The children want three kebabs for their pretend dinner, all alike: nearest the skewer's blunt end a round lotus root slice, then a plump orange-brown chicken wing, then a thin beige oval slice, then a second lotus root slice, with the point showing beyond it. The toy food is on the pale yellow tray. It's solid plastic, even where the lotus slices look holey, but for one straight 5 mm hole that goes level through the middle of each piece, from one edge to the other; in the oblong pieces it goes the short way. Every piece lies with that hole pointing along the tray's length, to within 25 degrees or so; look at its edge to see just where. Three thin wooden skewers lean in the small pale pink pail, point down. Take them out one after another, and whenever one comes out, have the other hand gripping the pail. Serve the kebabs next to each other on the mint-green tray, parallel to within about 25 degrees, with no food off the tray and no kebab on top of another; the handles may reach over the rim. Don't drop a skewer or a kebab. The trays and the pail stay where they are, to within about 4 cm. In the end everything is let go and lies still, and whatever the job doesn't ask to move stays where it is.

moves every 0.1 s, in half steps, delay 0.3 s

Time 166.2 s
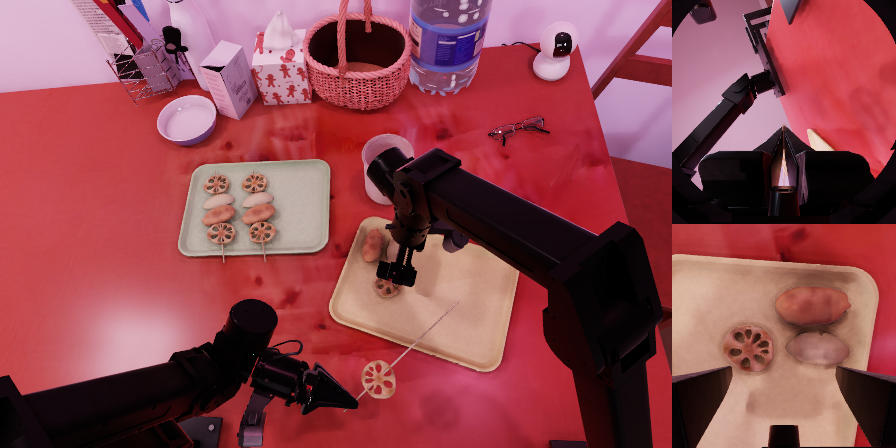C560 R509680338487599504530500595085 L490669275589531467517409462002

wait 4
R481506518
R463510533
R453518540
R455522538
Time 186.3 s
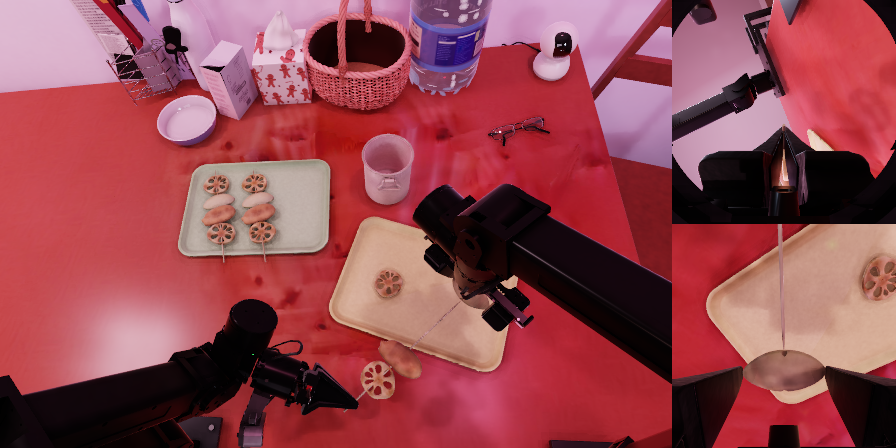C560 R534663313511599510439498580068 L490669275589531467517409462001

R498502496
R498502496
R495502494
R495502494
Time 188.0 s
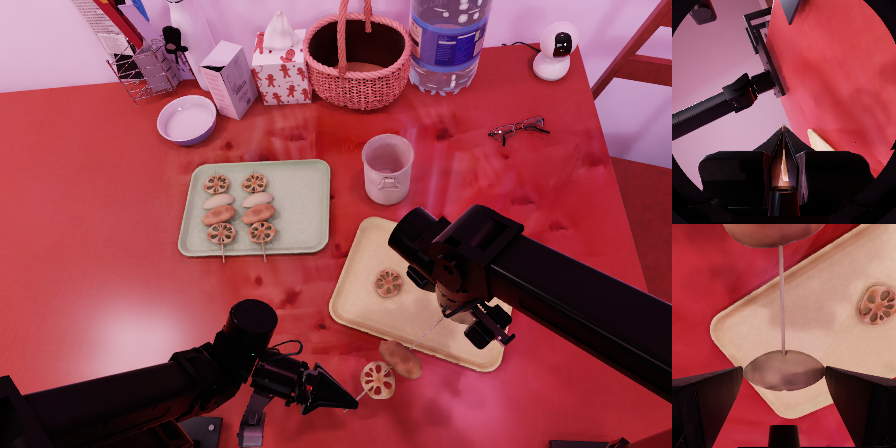C560 R526664306511599511439498579068 L490669275589531467517409461001

R470504475
R489502489
hold
hold
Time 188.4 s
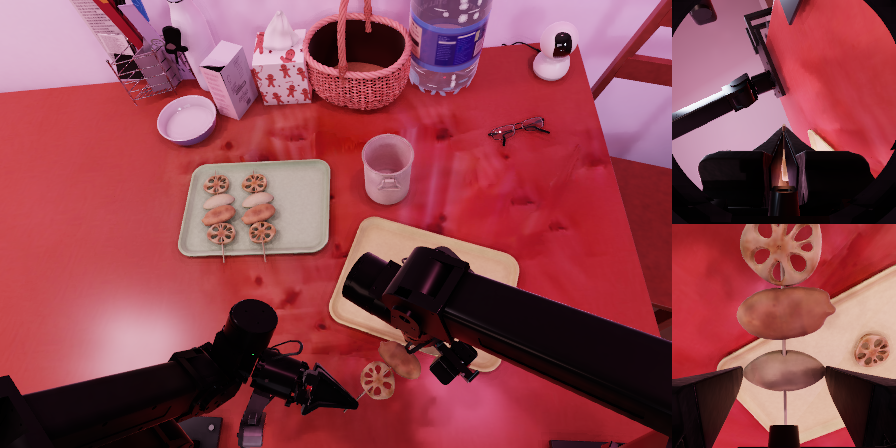C560 R514666297511599511439498579068 L490669275589531467517409461001

hold
R500502496
hold
hold
hold
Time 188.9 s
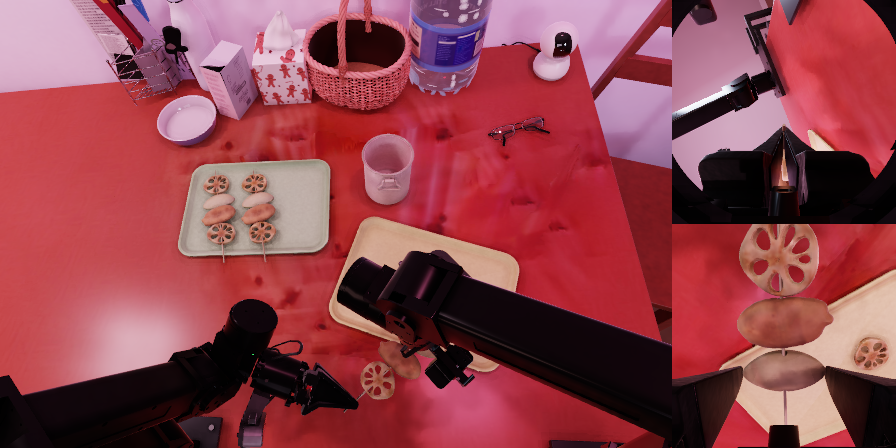C560 R514666296512599511440498580068 L490669275589531467517409461001

hold
R500500498498500500514
R500500500498500500511
R500500500500500500506
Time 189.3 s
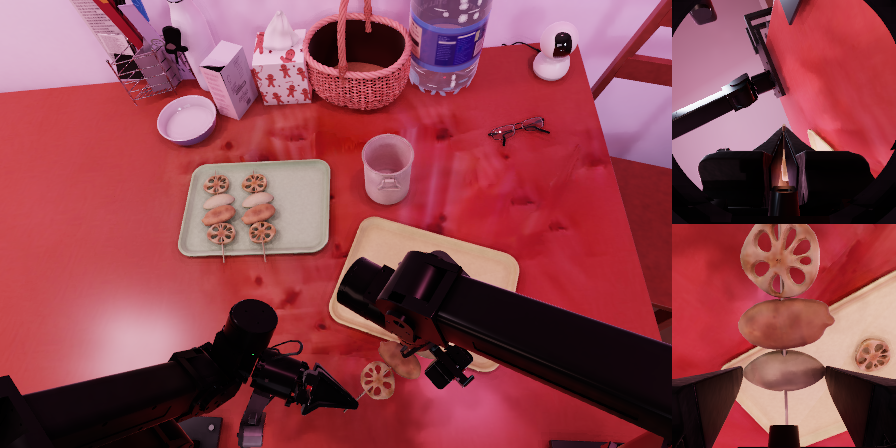C560 R514666296511599511440498580068 L490669275589531467517409462001

hold
hold
hold
R500478502
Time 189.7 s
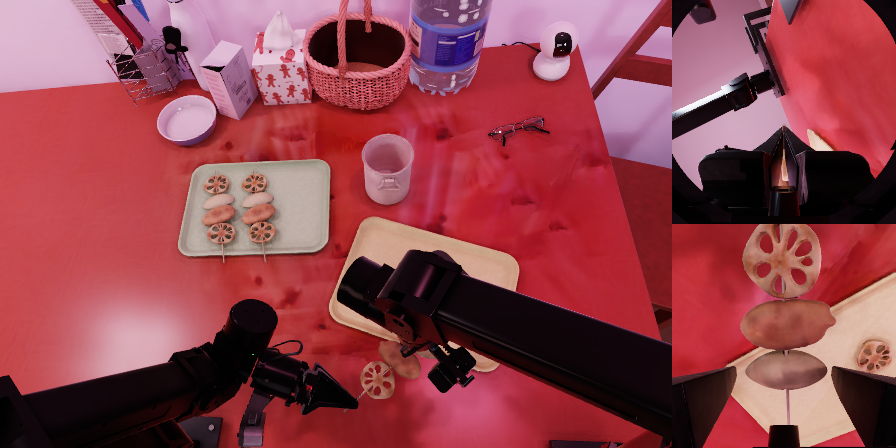C560 R514666296511599510440499580078 L490669275589531467517409462001

R500456502
R498454528500516502500
R497462553498532504500
R493482577496548504500
R487494585497556506500
R495512577497560508500
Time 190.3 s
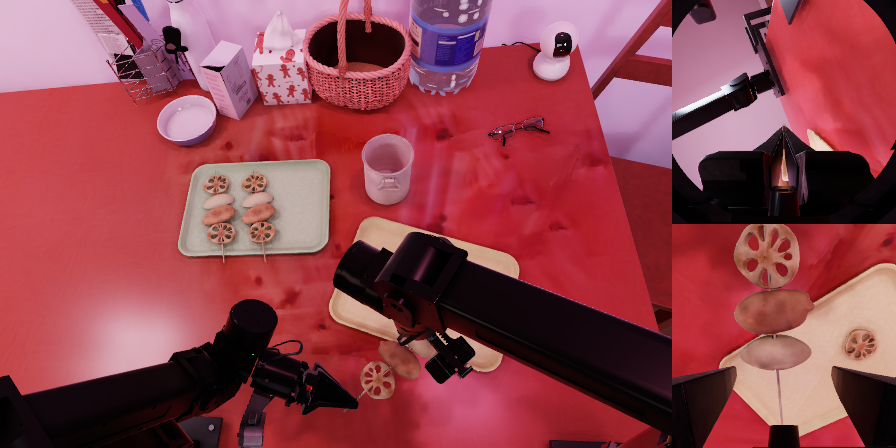C560 R512659300510599510445497583078 L490669275589531467517409462001

R502522564495560508500
R508538547495560510500
R513548535497560510500
R520560524497562510500
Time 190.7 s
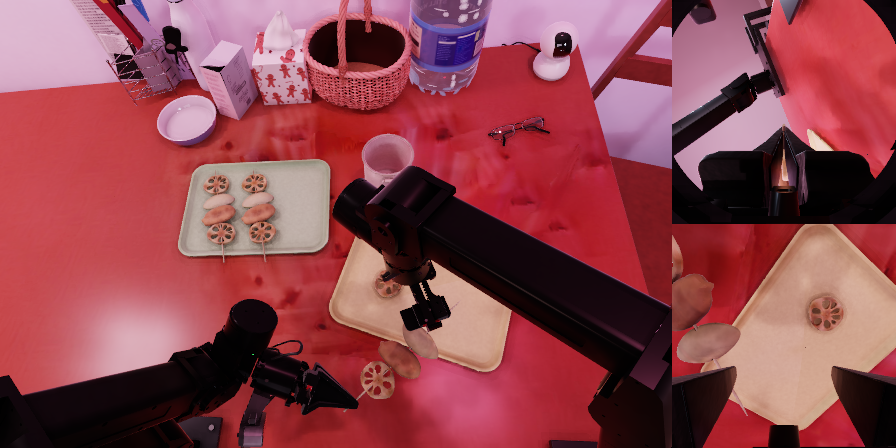C560 R511659316509599506477496597078 L490669275589531467517409462001

R524568518497562510500
R523564512499556510500
R519554508501548510500
R507528505501528508500
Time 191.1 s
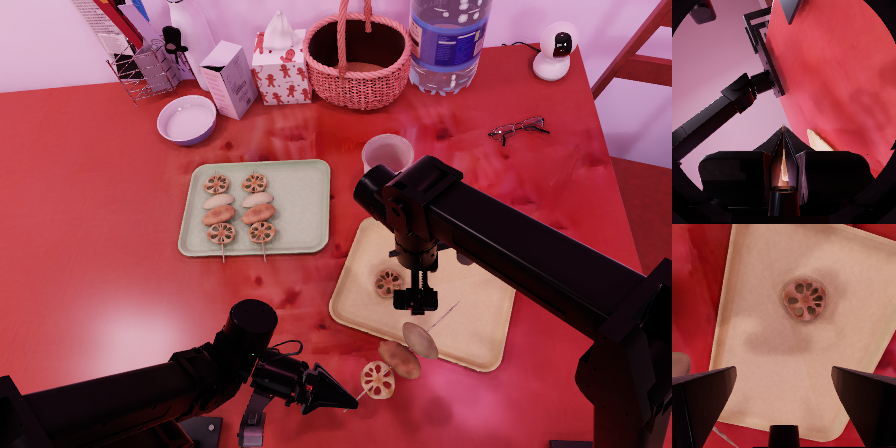C560 R515669322505600501515498599078 L490669275589531467517409462001

R498506504501512506500
R496498500
hold
hold
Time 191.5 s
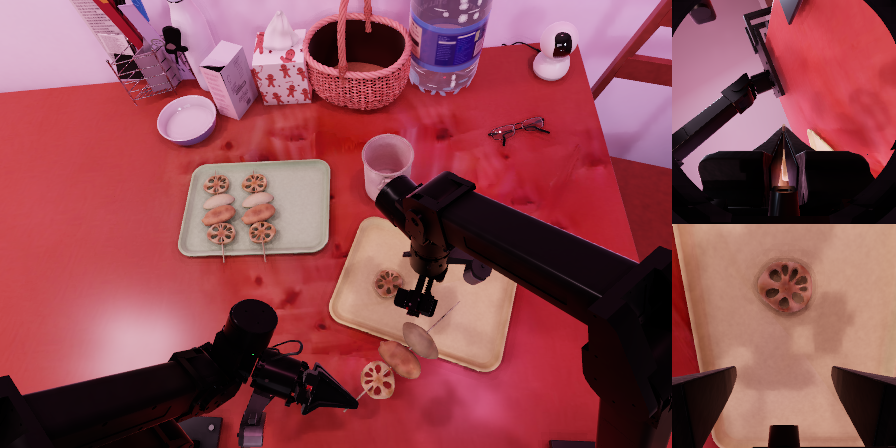C560 R518678323502600500539500592078 L490669275589531467517409462001

hold
hold
hold
hold
hold
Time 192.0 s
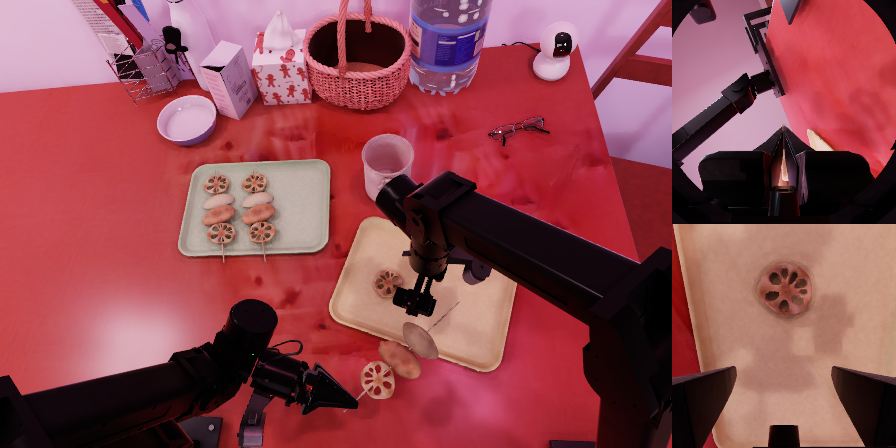C560 R518677323500600500540500592078 L490669275589531467517409462001

R481508508500500500495
R461516515500500500495
R446526521500500500493
R442528521500498498494
R451534518
R465540513
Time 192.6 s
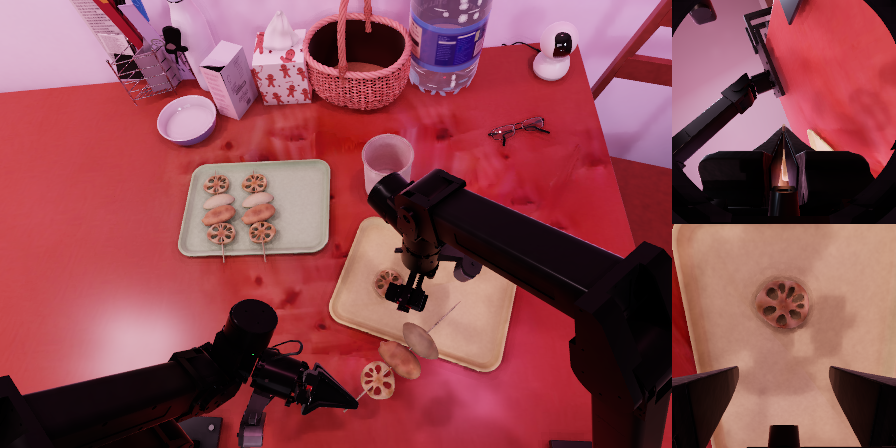C560 R514679325500600500540500591073 L490669275589531467517409462001

R483544508
R492544505
R498538502
R498532502
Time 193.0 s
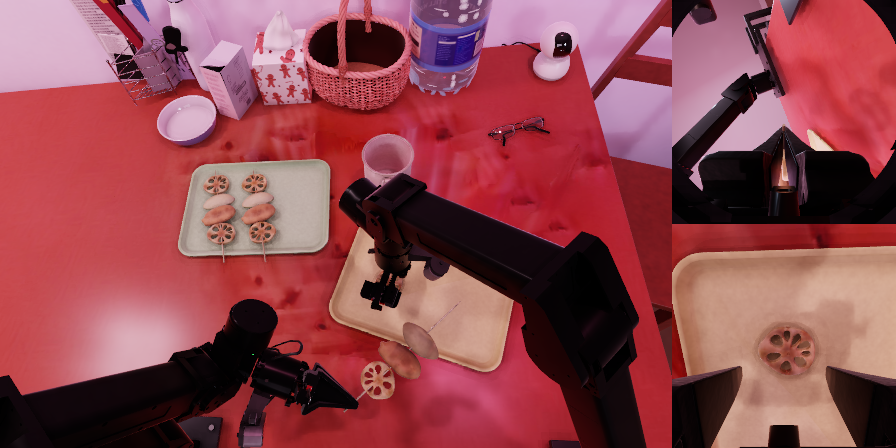C560 R505685328500600500539500592069 L490669275589531467517409462001

R500518502
R500510500
R500508500
R502508500
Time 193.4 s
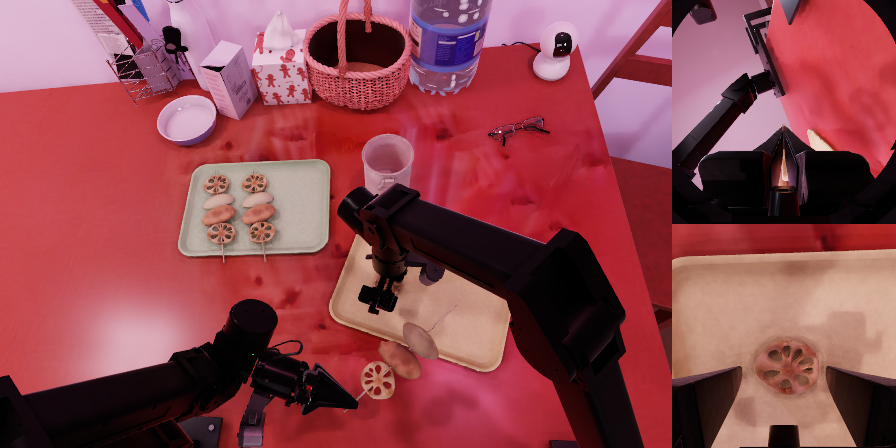C560 R504691329500600500540500592069 L490669275589531467517409462001

R502508498
R502506500
R500506500
R500502500
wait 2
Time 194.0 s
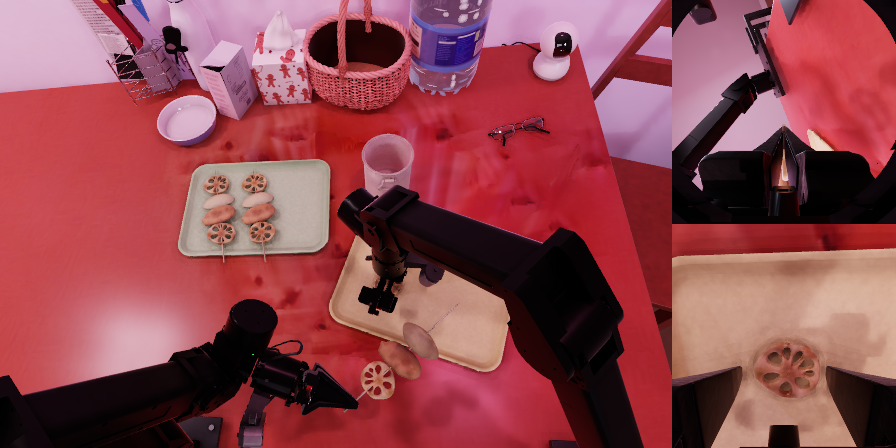C560 R504692328500600500540500592069 L490669275589531467517409462001

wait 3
R500500500500500500495
R500500500500500500495
R502500500500500500493
R500500500500500500493
R500500500500500500493
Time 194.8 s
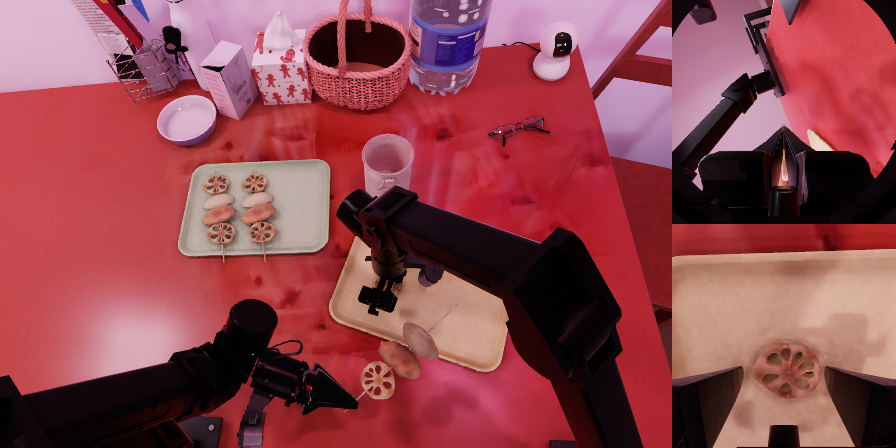C560 R504692329501600500539500592066 L490669275589531467517409462001

R500500500500500500493
R500500500500500500493
R500500500500500500493
R500500500500500500493
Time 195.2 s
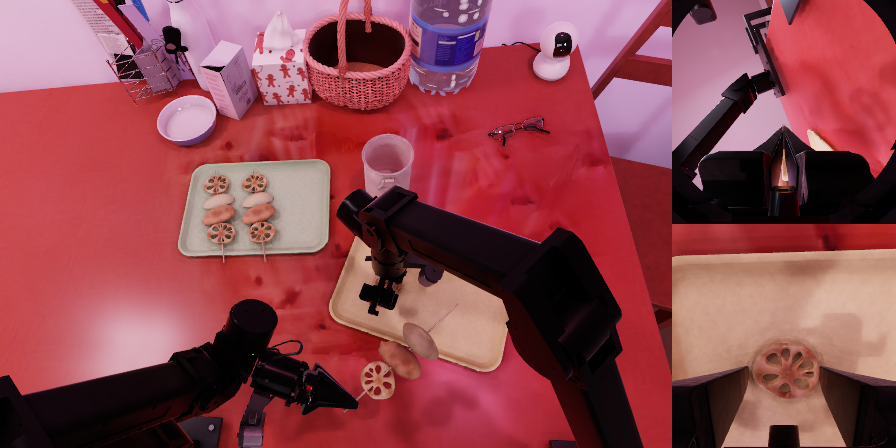C560 R504692329501600500539500592056 L490669275589531467517409462001

R500500500500500500495
R500500500500500500506
R502476500
R504452500
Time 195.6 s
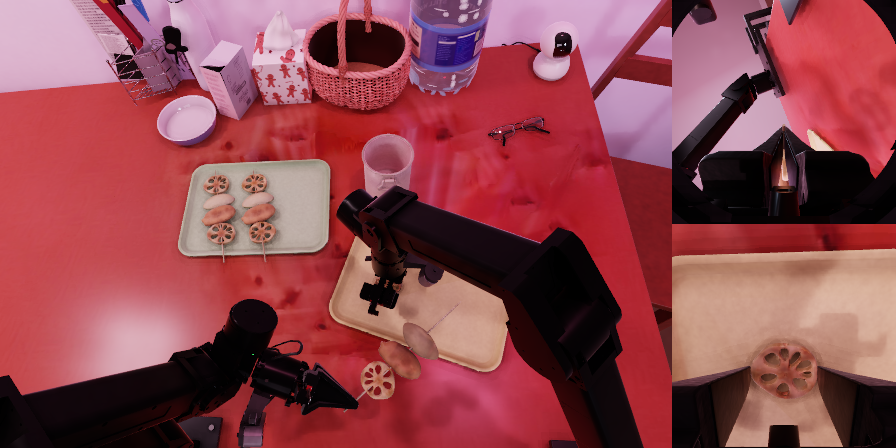C560 R504692329501600500539500592054 L490669275589531467517409462001

R528436498500482498500
R550434496500464498500
R576442495501448494500
R588448494501438492500
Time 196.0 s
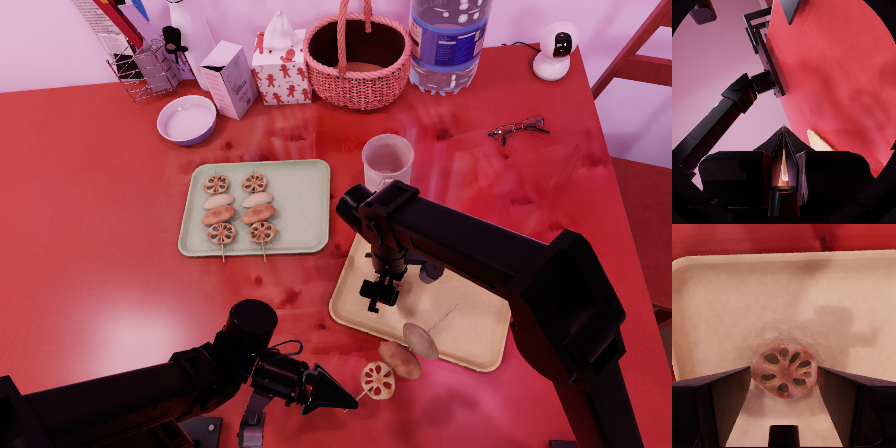C560 R505687328501600500538500592054 L490669275589531467517409462001

R590452492501432490500
R590452492501430492500
R583454485501428492500
R579454481503428492500
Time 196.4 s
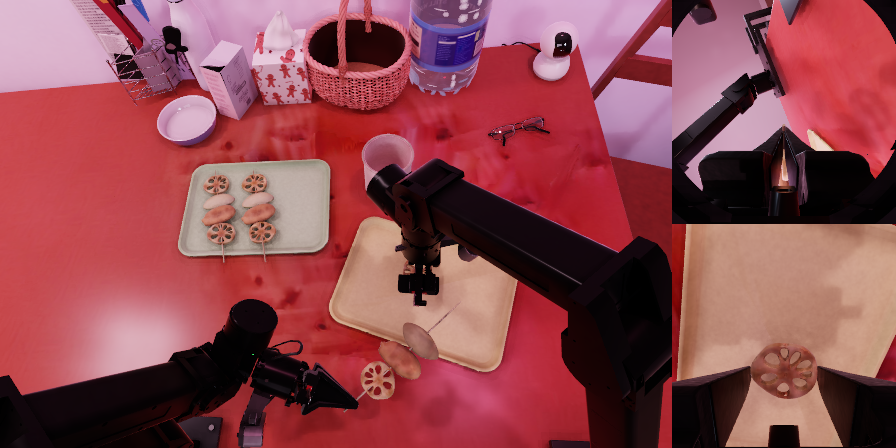C560 R518676328504600501509499600054 L490669275589531467517409462001

R563458464503428490500
R552462453503430490500
R522474452501446494500
R498486458502464496500
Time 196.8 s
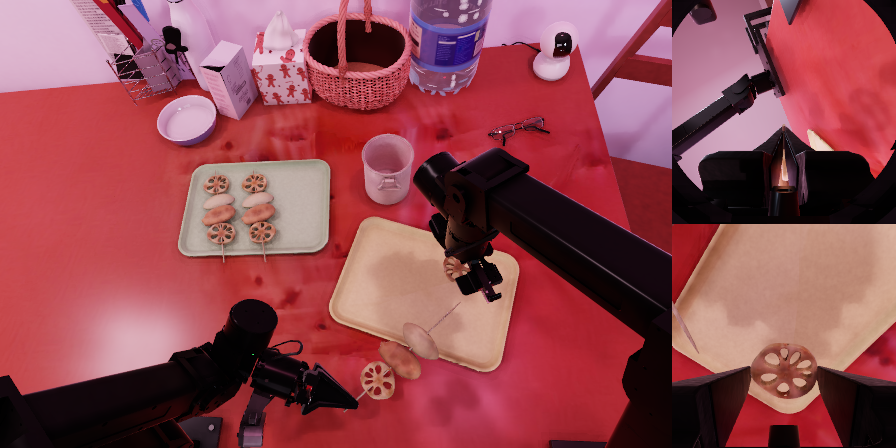C560 R534667324507600503467499594054 L490669275589531467517409462001

R492494479502482498500
R498496496504492500500
R502496504
R503496506
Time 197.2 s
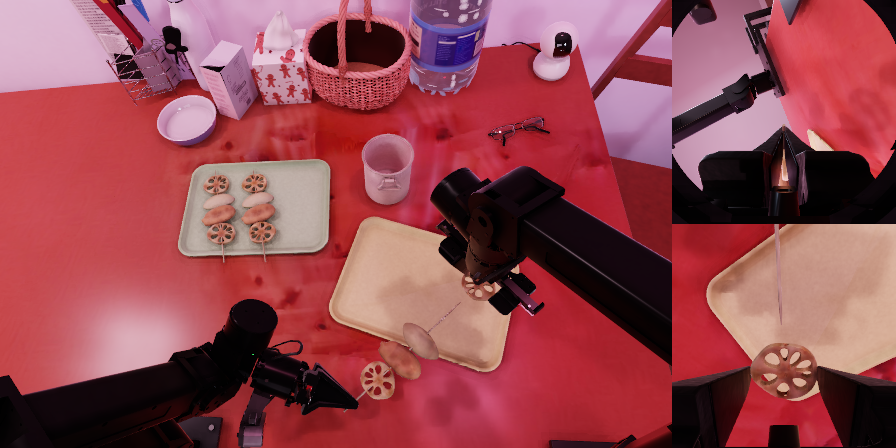C560 R538663315509599505440501580054 L490669275589531467517409462001

R501496506
R501496506
R500496504
hold
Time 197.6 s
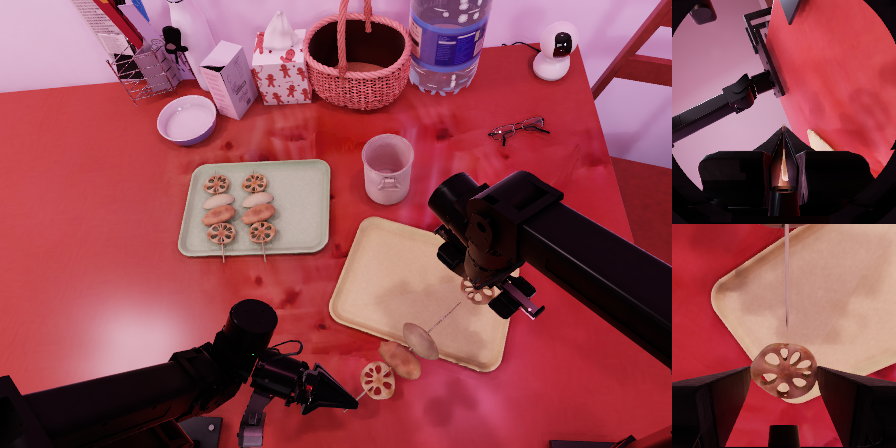C560 R537663314509599506439501579054 L490669275589531467517409462001

hold
hold
hold
R496500496500500498500
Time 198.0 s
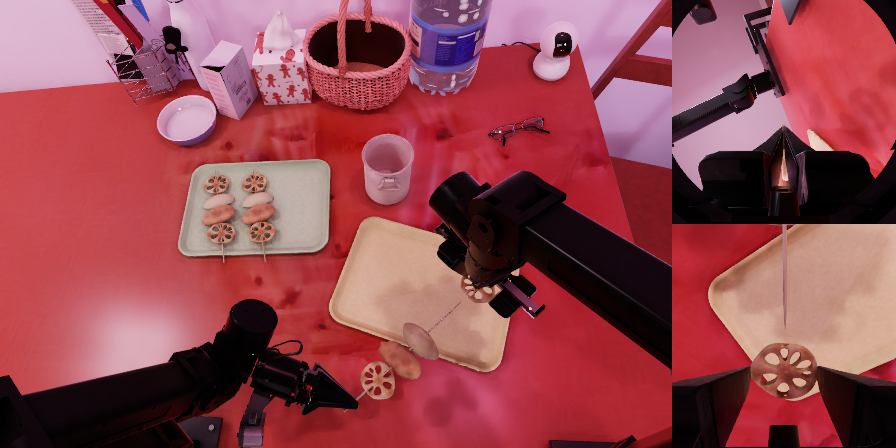C560 R537663315509599507438500579054 L490669275589531467517409462001

R489500491502502496500
R489500491
R493502491
R497502494
R495500494
R496500496
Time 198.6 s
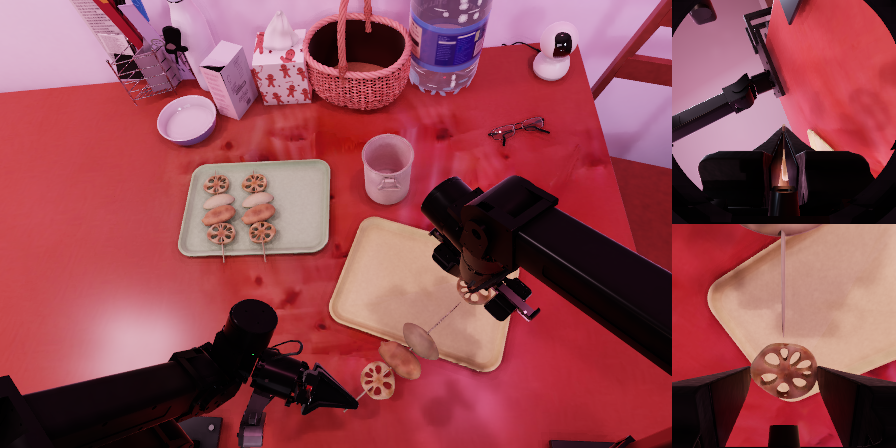C560 R536663314510599508438500578054 L490669275589531467517409462001

R498500496
R498500496
R498500496
R498500496
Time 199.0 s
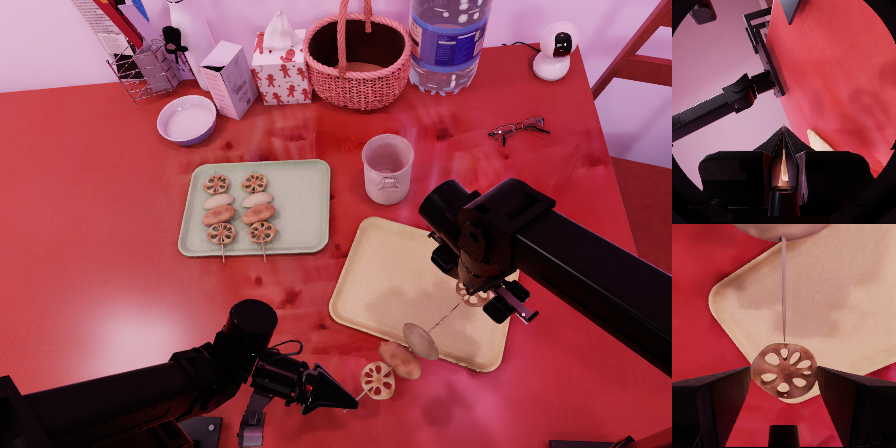C560 R535663313511599508438500579054 L490669275589531467517409462001

R498500496
R497500494
R495500494
R495500494
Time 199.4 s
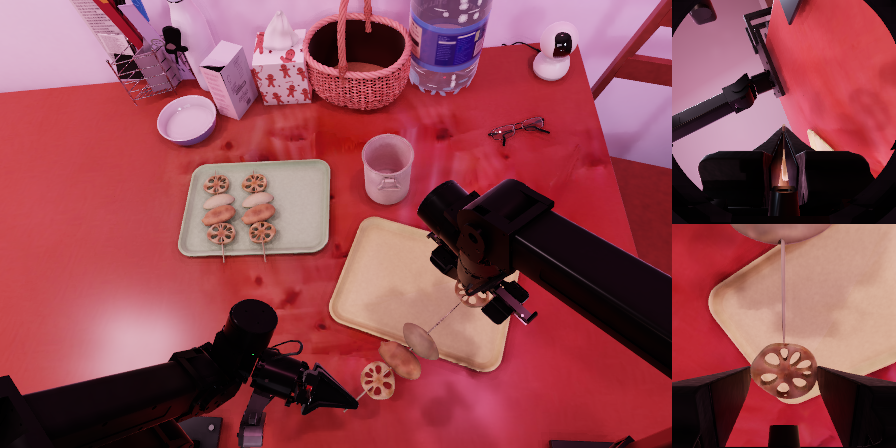C560 R535663313511599508438500579054 L490669275589531467517409462001

R493502495
R491502493
R489502491
R493502495
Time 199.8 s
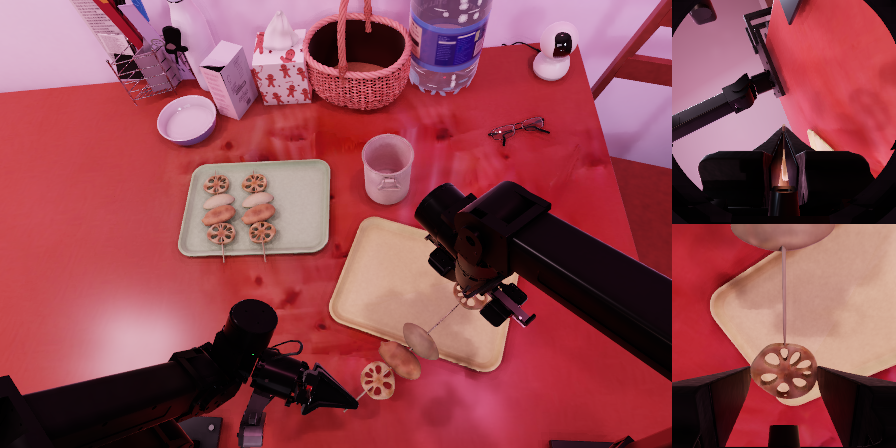C560 R534663312511599508439500579054 L490669275589531467517409462001

R498500496
hold
hold
R476504480
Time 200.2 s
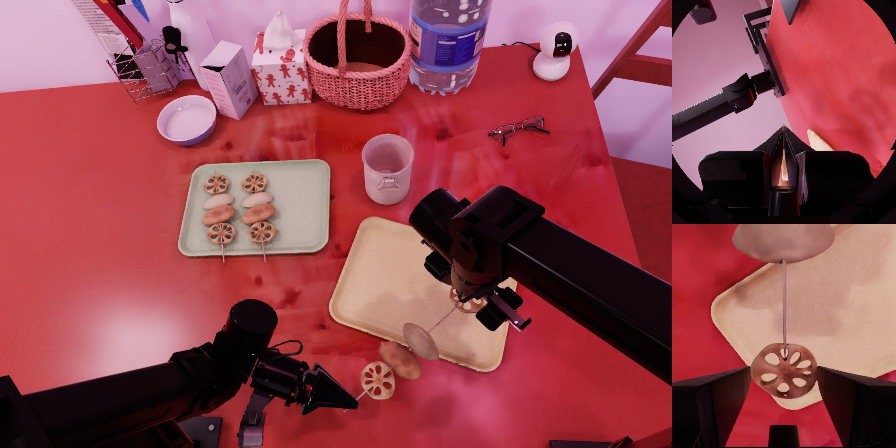C560 R533663311511599508439500579054 L490669275589531467517409462001

R452508462
R442510453
R446510457
R468508475
R489504491
